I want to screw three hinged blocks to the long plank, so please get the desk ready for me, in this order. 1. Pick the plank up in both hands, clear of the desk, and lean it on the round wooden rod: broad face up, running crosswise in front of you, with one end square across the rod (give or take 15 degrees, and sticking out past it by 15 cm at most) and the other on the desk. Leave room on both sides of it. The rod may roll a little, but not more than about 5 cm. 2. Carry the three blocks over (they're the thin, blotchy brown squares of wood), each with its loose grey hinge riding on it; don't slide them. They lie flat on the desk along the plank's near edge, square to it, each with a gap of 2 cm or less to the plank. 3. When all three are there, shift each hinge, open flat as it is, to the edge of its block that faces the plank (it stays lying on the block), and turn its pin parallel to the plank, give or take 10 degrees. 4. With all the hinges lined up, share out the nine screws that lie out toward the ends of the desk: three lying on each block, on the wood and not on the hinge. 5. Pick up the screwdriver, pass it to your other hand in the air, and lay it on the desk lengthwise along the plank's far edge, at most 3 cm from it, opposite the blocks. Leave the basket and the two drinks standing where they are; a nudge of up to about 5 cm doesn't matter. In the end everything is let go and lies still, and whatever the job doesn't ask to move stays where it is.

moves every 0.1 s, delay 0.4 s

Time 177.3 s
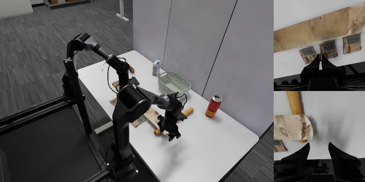C541 R538693382500600501557501418056 L483693447502600499537498407004

L514504464500491501497
L514505462500491501497
L513505465500492501497
L509519475500494501497
L507533485500496501497
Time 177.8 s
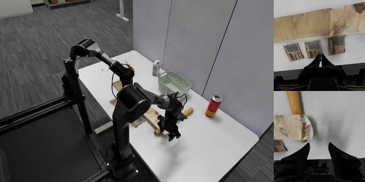C541 R538693382500600501557501418056 L489693432502600498548498413004

L504536493
L504532496
L503525497
L501522499
L500515500
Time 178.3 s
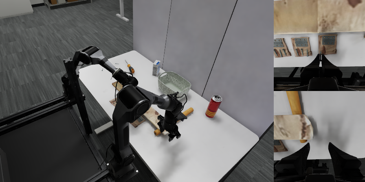C541 R538693382500600501557501418056 L492698421500600499556500417004

L500508500
L501505500500500500514
L501505500500500500508
L501501500500500500505
L501496500
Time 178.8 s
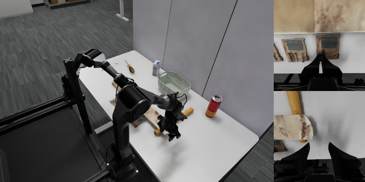C541 R538693382500600501557501418056 L492705421501600499556499417004

L501484499
L502472499
L503462498
L503460498
L502473499
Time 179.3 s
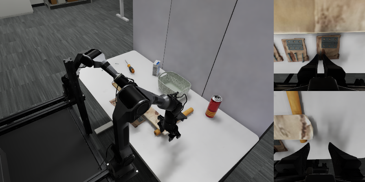C541 R538693382500600501557501418056 L492704421500600499556499417012

L502486499
L502496499
L502499498
L502499498
L502499498
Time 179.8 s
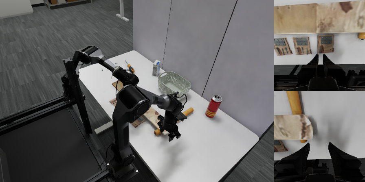C541 R538693382500600501557501418056 L493692421501600499556499417012

L501500498
hold
hold
hold
hold
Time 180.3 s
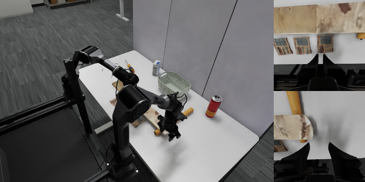C541 R538693382500600501557501418056 L493691421501600499557499418012

L502501503
L506501512500498500500
L510502526500496500500
L515503544500493500500
L517504561500491500500
L515505576500489500500
L512505586500487500500
L507505595500486500500
L499505602499485500500
L489506607499484500500
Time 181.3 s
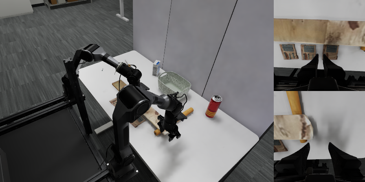C541 R538693382500600501557501418056 L497692435500600500563500422012

L479506610499483500500
L468505610499483500500
L457504607500483500500
L447504601500482499500
L438504593500482499500
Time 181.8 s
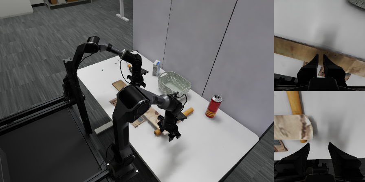C541 R538693382500600501557501418056 L498694476499600500579500438012

L431503584500482499500
L427503573500483499500
L425502562500484499500
L425502552501485499500
L429502541501486499500
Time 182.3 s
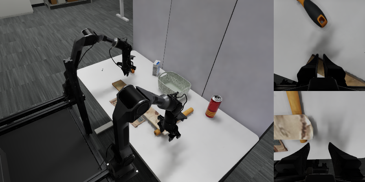C541 R538693382500600501557501418056 L478695519499600499592500462012

L434502531501488499500
L442501523501489499500
L452501516500491499500
L464501510500493499500
L476501505500496499500
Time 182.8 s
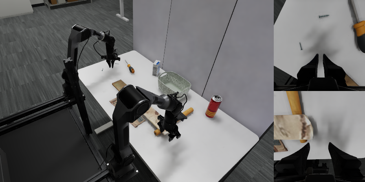C541 R538693382500600501557501418056 L448696543500600500599500484012

L488501501
L495501499
L497501498
L498501498
L498501499
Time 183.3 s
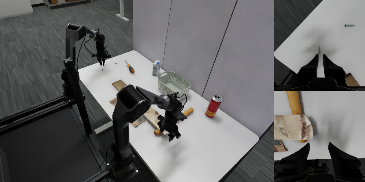C541 R538693382500600501557501418056 L431696549500600500600500495012

L498501499
hold
hold
hold
hold
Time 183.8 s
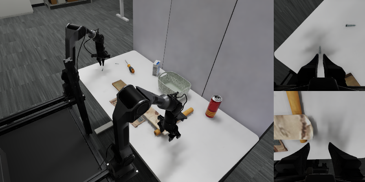C541 R538693382500600501557501418056 L431696548500600500600500495012

hold
L500508501500499500508
L500517501500499500508
L500526501500499500505
L499534500
L499531499
L499525499
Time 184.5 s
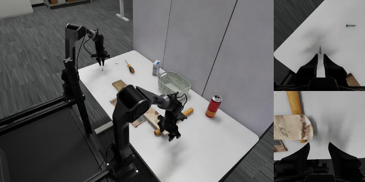C541 R538693382500600501557501418056 L431696549501600501600499495017

L500519499
L500517498
L500512498
L500507497
L500506498498500500479
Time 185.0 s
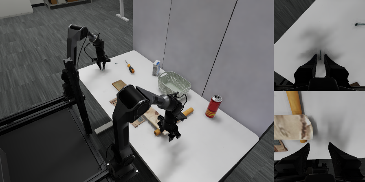C541 R538693382500600501557501418056 L430706549501600502600499496020

L500506498498500500479
L500506497498500501492
L500506497
L500501497
L500496497
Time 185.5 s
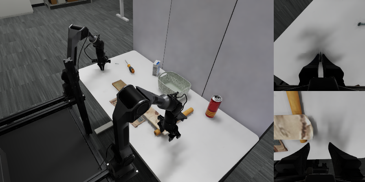C541 R538693382500600501557501418056 L430707549502600502600498496006

L500484496
L501472496
L502461498
L503456500
L503468501
L502481500
L501490501
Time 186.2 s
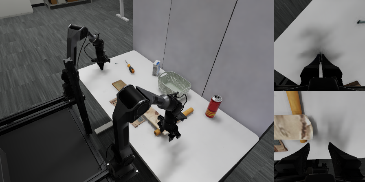C541 R538693382500600501557501418056 L430704548501600499600499497004

L501492501
L501492502
L501493502
L501494502
L500496501
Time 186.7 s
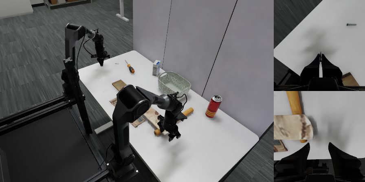C541 R538693382500600501557501418056 L431696547502600499600498497004

L500498501
hold
hold
hold
hold
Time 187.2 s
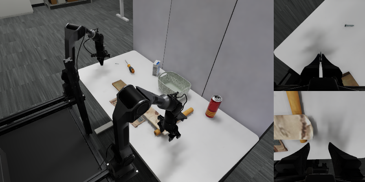C541 R538693382500600501557501418056 L431694548501600500600499497004

L503500499
L511500498500502499497
L522500494500504499497
L535501490500507500497
L547502484499509500497
L557503477498510500497
L564505468498512501497
L570505457498514501497
L573505447498515501497
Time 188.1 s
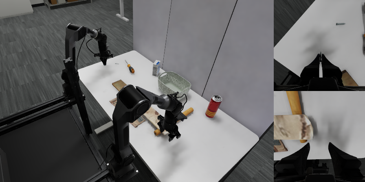C541 R538693382500600501557501418056 L439693546502600502600498491004

L574505436498516501497
L572505425498517502497
L567504413499518502497
L561504403499518502497
L552504396499518502497
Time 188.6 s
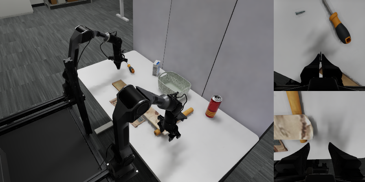C541 R538693382500600501557501418056 L469693531503600500596497471004

L541503391499517501497
L529503387499517501497
L518503387500516501497
L507503390500516501497
L498503396500515501497
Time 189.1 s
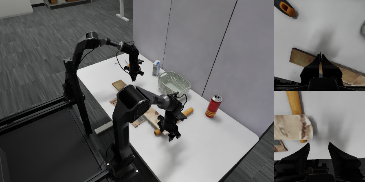C541 R538693382500600501557501418056 L497692492503600499584497446004

L490503405500513501497
L485503415501511501497
L482503428501510501497
L481503442501508502497
L484504458501506502497
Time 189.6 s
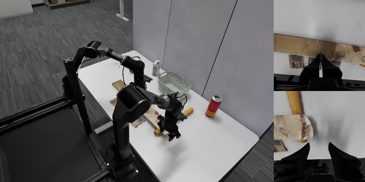C541 R538693382500600501557501418056 L503691445503600498568496426004

L489505475501503501497
L494506489
L498506498
L500506501
L500506501
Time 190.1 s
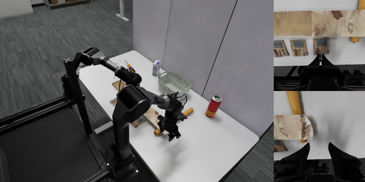C541 R538693382500600501557501418056 L497690418503600497557496418004

L500506501
L500505501
L500503501
hold
hold
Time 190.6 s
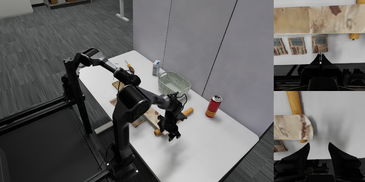C541 R538693382500600501557501418056 L496690416503600498557496418004

hold
L500508500500500501497
L500516500
L500527501
L500535501
L500533501
L499527501
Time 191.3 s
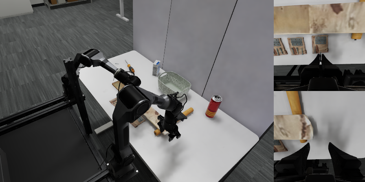C541 R538693382500600501557501418056 L496692416502600499557498418004

L499520501
L499516501
L499509501
L500502501
L499502501501500501514
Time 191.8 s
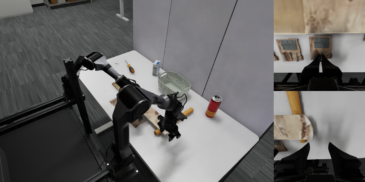C541 R538693382500600501557501418056 L496704416501600499557498418004

L499502501501500501509
L499497501500500501505
L500493501
L500481501
L500468500
